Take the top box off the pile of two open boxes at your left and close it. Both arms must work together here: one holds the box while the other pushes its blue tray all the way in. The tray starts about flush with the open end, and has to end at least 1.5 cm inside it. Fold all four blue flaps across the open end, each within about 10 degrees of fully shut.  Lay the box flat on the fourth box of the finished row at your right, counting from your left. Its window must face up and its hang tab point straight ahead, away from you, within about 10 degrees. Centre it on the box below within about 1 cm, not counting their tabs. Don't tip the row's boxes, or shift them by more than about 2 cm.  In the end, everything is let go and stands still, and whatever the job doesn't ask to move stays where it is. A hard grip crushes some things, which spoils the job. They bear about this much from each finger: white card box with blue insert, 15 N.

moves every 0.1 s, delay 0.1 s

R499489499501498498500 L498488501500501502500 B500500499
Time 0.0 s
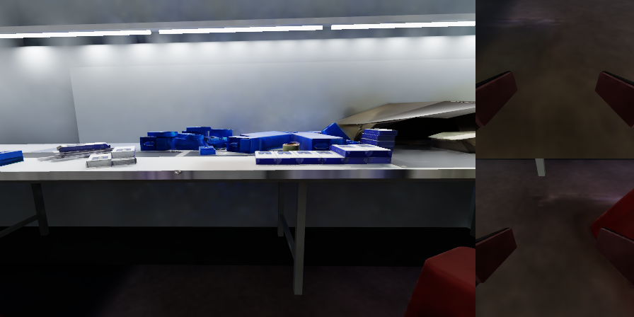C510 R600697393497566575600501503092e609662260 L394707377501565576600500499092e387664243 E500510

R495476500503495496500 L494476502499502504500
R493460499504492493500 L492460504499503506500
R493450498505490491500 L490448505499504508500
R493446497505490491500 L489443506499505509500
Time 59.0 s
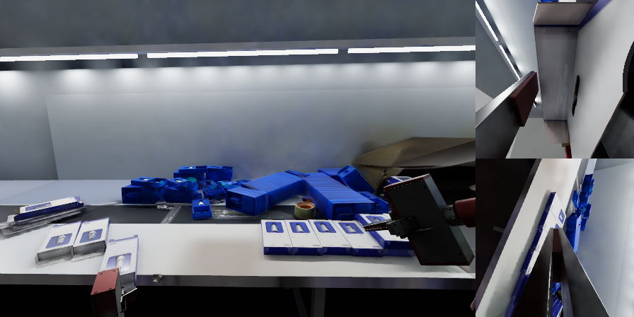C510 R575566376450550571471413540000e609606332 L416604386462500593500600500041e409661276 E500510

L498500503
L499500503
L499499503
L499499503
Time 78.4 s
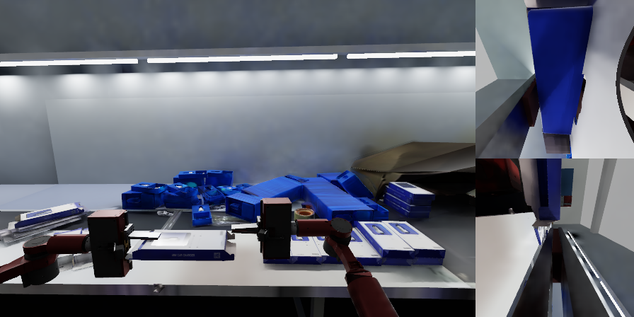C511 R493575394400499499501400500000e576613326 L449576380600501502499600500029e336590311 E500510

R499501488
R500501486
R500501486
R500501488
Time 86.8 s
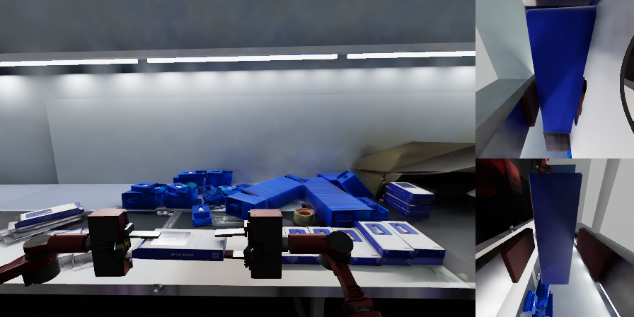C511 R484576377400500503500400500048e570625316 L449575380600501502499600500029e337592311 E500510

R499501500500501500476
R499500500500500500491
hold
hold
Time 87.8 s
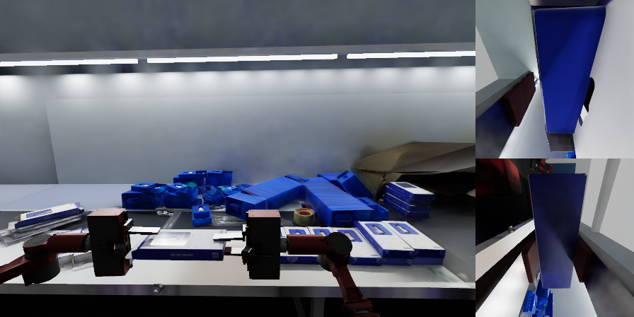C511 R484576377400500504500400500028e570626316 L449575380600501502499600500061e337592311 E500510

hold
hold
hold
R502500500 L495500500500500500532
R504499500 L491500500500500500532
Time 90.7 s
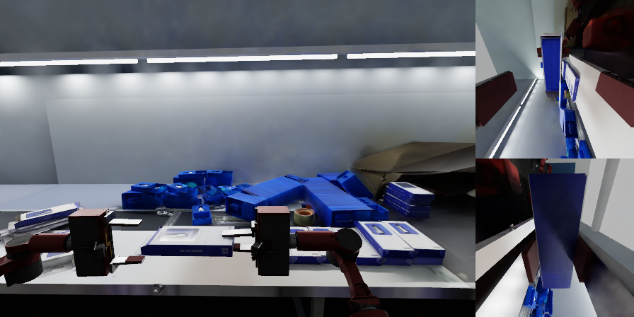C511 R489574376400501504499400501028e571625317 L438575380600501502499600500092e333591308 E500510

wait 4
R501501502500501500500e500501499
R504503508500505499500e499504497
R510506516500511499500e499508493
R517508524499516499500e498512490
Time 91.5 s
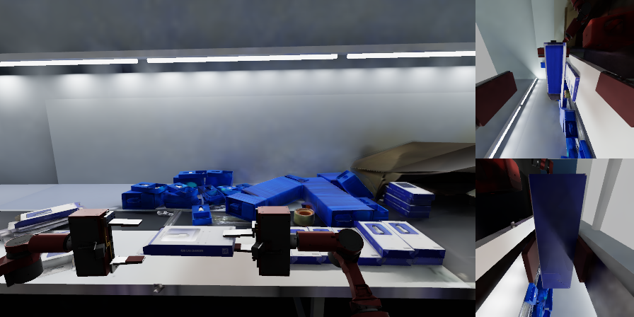C511 R490574379400502509498400500028e571627316 L438575380600501502499600500092e333591308 E500510

R526509531499521498500e498514487
R536509536499525498500e497515485
R548510539500529499500e497517482
R562510540500532500500e497519480
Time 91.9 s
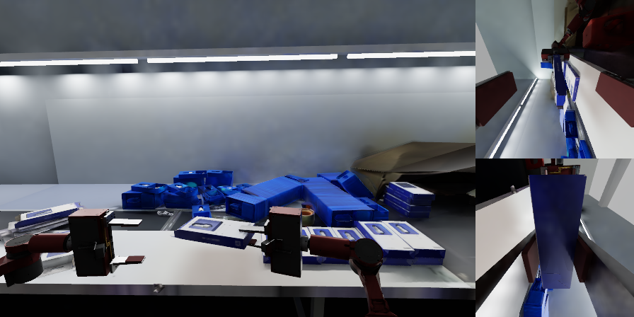C511 R503578392409504541496400502028e570632310 L438575380600501502499600500092e333591308 E500510

R576511537499534500500e497519479
R588510530500535501500e497518478
R596509521501536501500e497518477
R601509510501536501500e498516477
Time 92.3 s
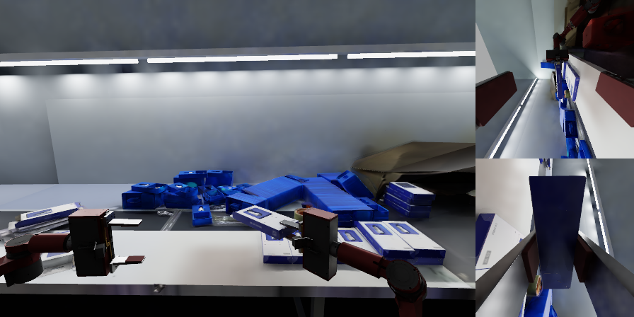C511 R541582408446503584499400503028e569641300 L438575380600501502499600500092e333591308 E500510

R601507499501534500500e498515479
R595507490501531500500e498512481
R585505483501527500500e498511482
R570504481501522499500e499509485
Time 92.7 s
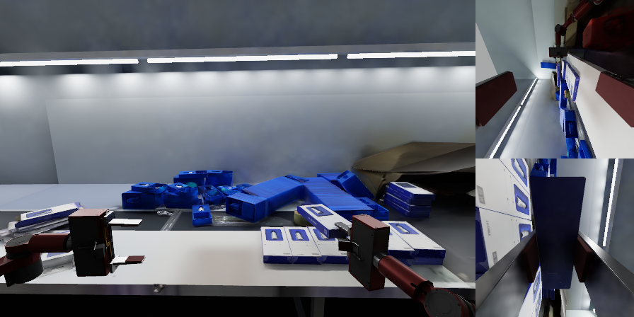C511 R577584407485502599500400502028e568646292 L438575380600501502499600500092e333591308 E500510

R551503483501517499500e499507489
R529502489501510500500e499504493
R511501495500503500500e499502497
R502501499
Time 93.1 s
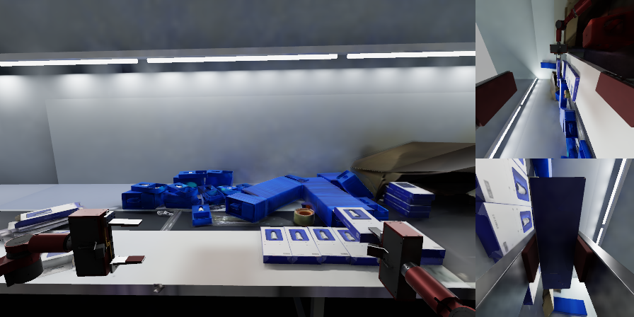C511 R596584401506500600499400500028e568648288 L438575380600501502499600500092e333591308 E500510

hold
hold
hold
R501507501
R501512502
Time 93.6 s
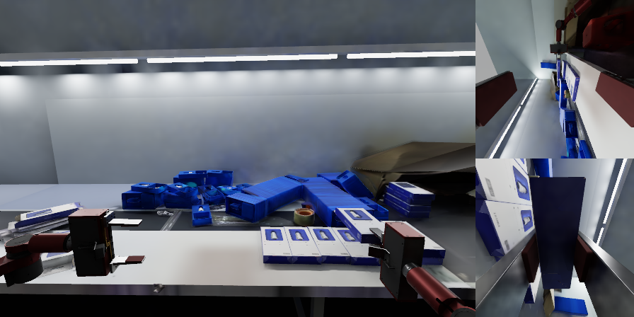C511 R595585401506500600500400501028e568648288 L438575380600501502499600500092e333591308 E500510

R501515502
R501515502
R501511501
R500511501
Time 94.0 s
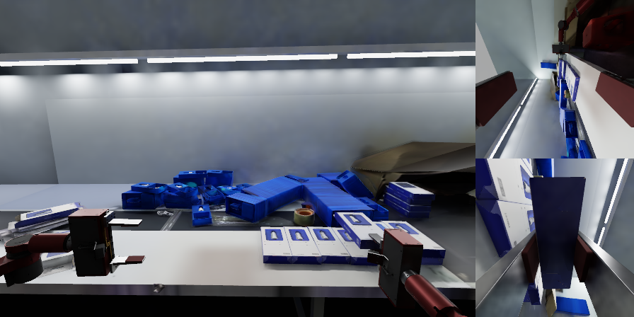C511 R596590402506500600500400500028e569650284 L438575380600501502499600500092e333591308 E500510

R500513502
R501515502
R502515502
R501510501
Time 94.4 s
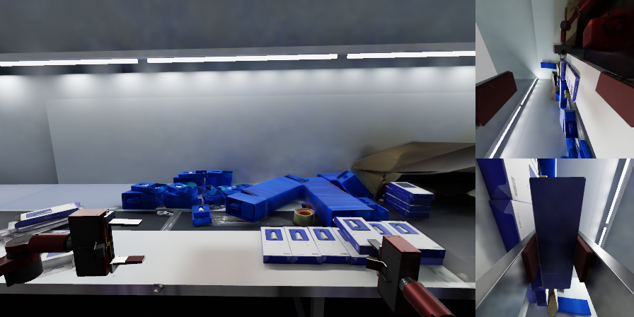C511 R596595403506500600500400500028e570652280 L438575380600501502499600500092e333591308 E500510

R500510500
R500513500
R501516500
R501510500
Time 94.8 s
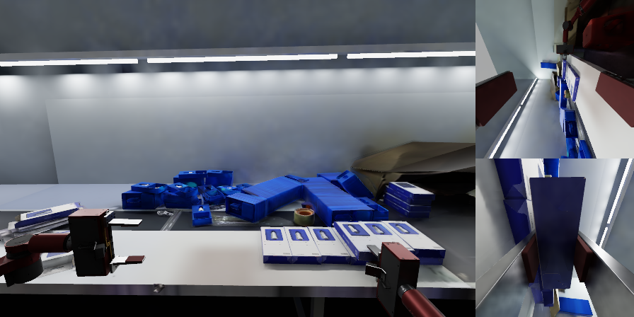C511 R596601403506500600500400500028e571654277 L438575380600501502499600500092e333591308 E500510

R500506500
R500506500
R500504500
hold
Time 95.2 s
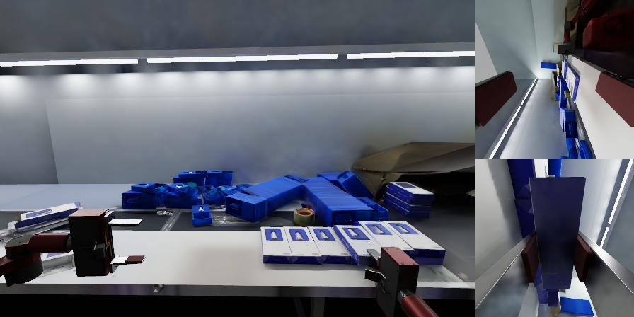C511 R596603403506501600500400501028e571655275 L438575380600501502499600500092e333591308 E500510

R501500500500500500521
R501501500500500500521
R500501500500500499506
hold
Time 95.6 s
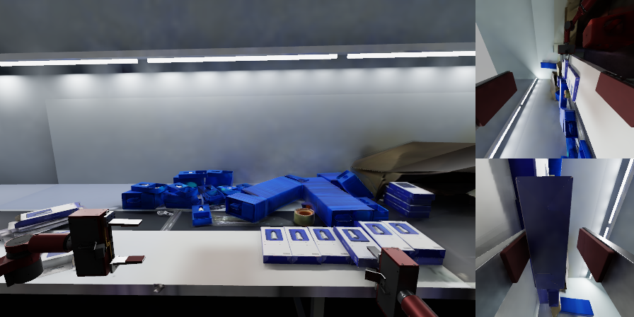C511 R596603403506500600500400500049e572656275 L438575380600501502499600500092e333591308 E500510

hold
hold
R500500494
R499500488
R499500486
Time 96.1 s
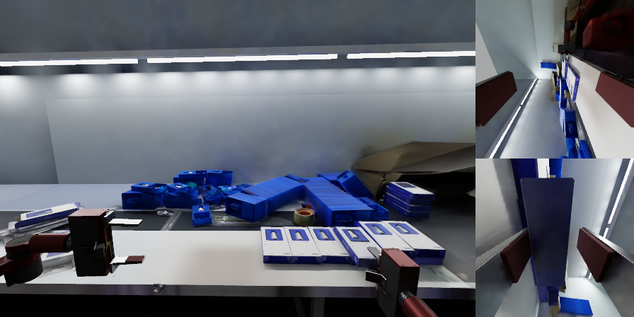C511 R596603402506500600499400500049e572656273 L438575380600501502499600500092e333591308 E500510

R499501486
R499501486
R499501489
R499497491
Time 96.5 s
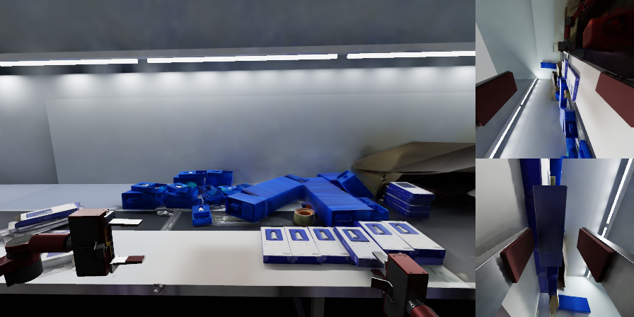C511 R596603396506500600498400500049e571657270 L438575380600501502499600500092e333591308 E500510

R499494492
R499476495500500501540
R500460499500500501540
R500471506501500500520
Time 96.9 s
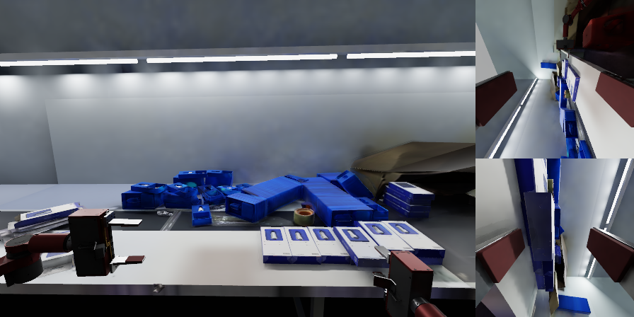C511 R595597393505501600499400501081e570656272 L438575380600501502499600500092e333591308 E500510

R500492512
R500500514
R501499513
R501500510
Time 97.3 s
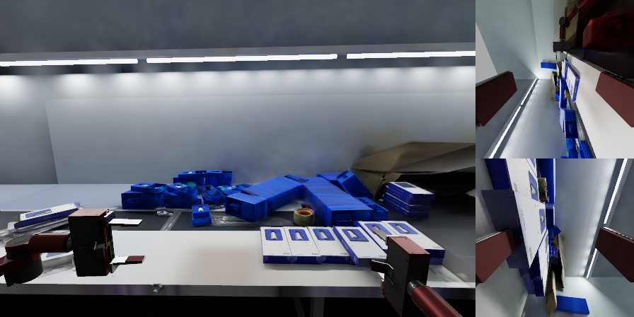C511 R595592397505500600500400500092e569652280 L438575380600501502499600500092e333591308 E500510

R500500509
R501500509
R501500508
R501500507
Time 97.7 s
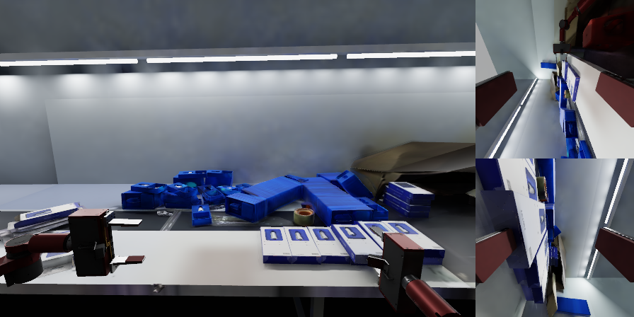C511 R595592401505500600500400500092e569651282 L438575380600501502499600500092e333591308 E500510

R500500507
R500500507
R501500506
R501500505
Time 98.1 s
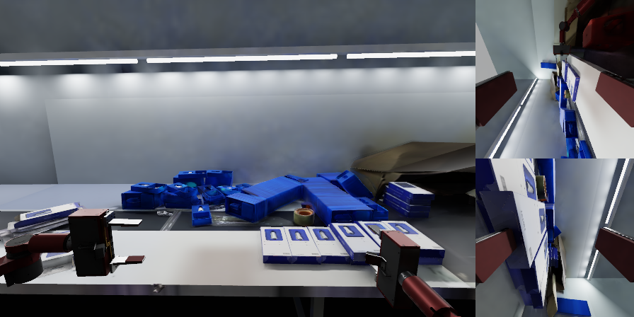C511 R595592404505500600500400500092e569651284 L438575380600501502499600500092e333591308 E500510

R500500505
R500500504
R501500504
R501501504
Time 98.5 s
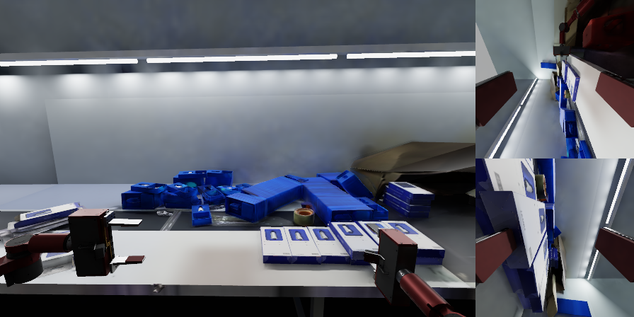C511 R596592406505500600500400500092e570650285 L438575380600501502499600500092e333591308 E500510

R500501503
hold
R500500502
R501500504
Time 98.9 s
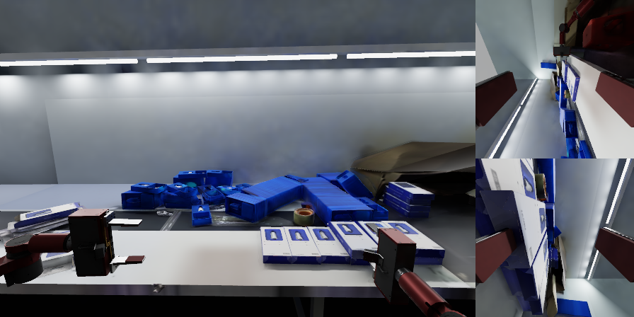C511 R596592407505500600500400500092e570650286 L438575380600501502499600500092e333591308 E500510

R501500504
R500500503
R500500503
R500500504
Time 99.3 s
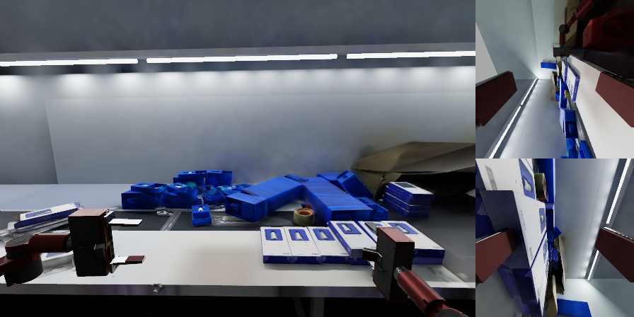C511 R596592409505500600500400500092e570650287 L438575380600501502499600500092e333591308 E500510

R500500504
hold
hold
hold
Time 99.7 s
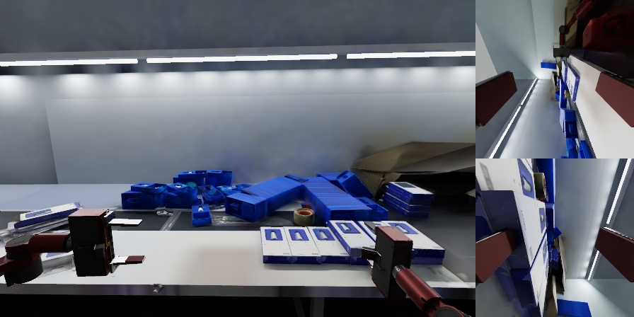C511 R596592410505500600500400500092e570649288 L438575380600501502499600500092e333591308 E500510

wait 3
R499489489
R499478478
R499464471
R497456468
R498472481
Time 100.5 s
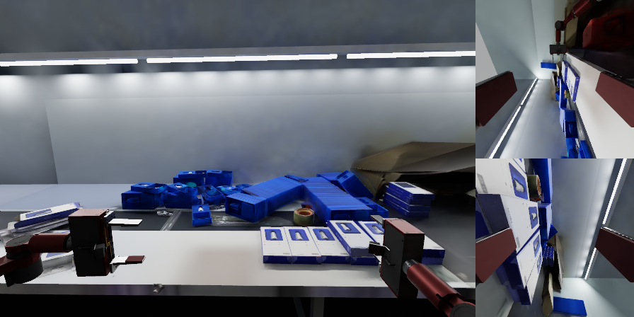C511 R596578399505501600499400501092e568646291 L438575380600501502499600500092e333591308 E500510

R499492495
hold
hold
hold
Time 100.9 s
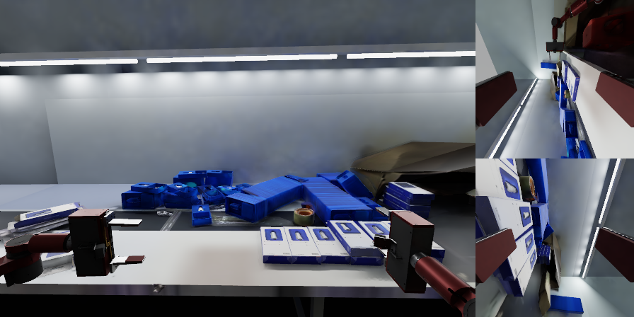C511 R596575397506499600499400499092e567644294 L438575380600501502499600500092e333591308 E500510

hold
hold
hold
hold
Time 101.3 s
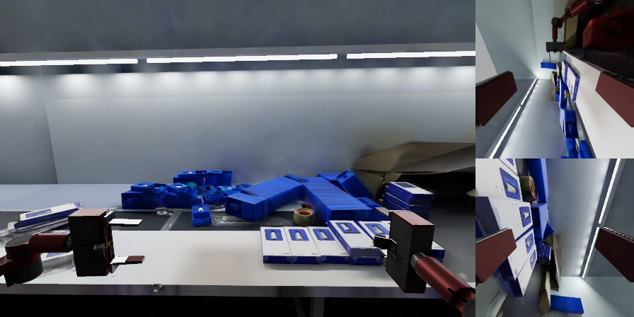C511 R596575397506499600499400500092e567644294 L438575380600501502499600500092e333591308 E500510

hold
hold
hold
hold
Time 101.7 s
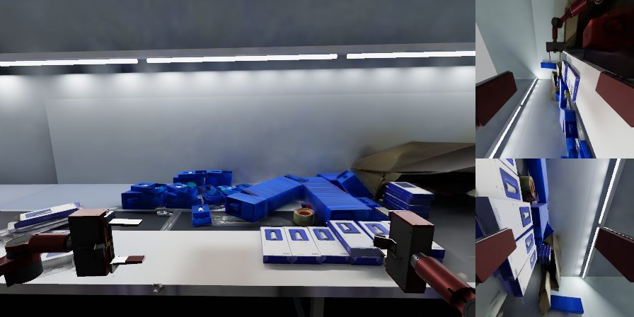C511 R596575397506499600499400500092e567644294 L438575380600501502499600500092e333591308 E500510

hold
hold
hold
hold
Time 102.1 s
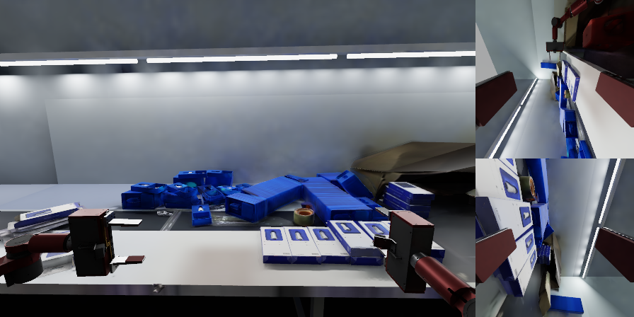C511 R596575397506499600499400500092e567644294 L438575380600501502499600500092e333591308 E500510

done
